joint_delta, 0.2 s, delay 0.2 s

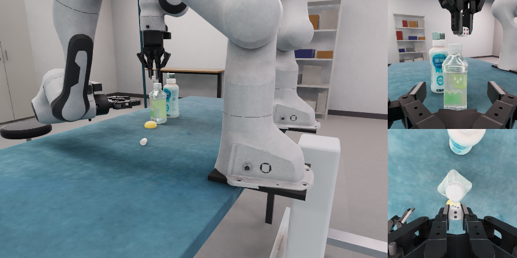R joints 32 -2 -7 -136 -1 134 59, 445 -43 198, 0 0 -100, -98 -21 0, 16. L joints 14 54 -13 -97 -58 82 104, 495 31 102, -44 -90 0, -90 44 1, 85. Camera -152 842 276, 42 -87 -27, -90 -44 0

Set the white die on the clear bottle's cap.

R493498483487498512479484 L500498500498500500500500
